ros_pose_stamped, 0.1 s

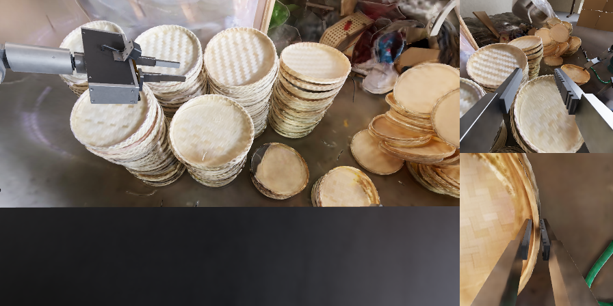R 289 -564 101, 25 -21 -94, -64 -77 0, 11. L 531 117 605, 33 -85 -42, -93 -36 0, 38. Base. Camera 145 0 961, 45 0 -89, 0 -100 0
right_pose: {position: {x: 0.2888, y: -0.5639, z: 0.1011}, orientation: {x: 0.928, y: -0.333, z: 0.157, w: 0.057}}
right_gripper: {position: 0.0111}
left_pose: {position: {x: 0.5307, y: 0.1174, z: 0.6046}, orientation: {x: 0.694, y: -0.476, z: 0.446, w: 0.303}}
left_gripper: {position: 0.0380}
base: {forward: 0.0000, left: 0.0000, turn_left: 0.000}

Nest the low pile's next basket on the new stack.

right_pose: {position: {x: 0.2907, y: -0.5632, z: 0.1089}, orientation: {x: 0.929, y: -0.330, z: 0.158, w: 0.057}}
right_gripper: {position: 0.0000}
left_pose: {position: {x: 0.5307, y: 0.1175, z: 0.6047}, orientation: {x: 0.694, y: -0.476, z: 0.446, w: 0.303}}
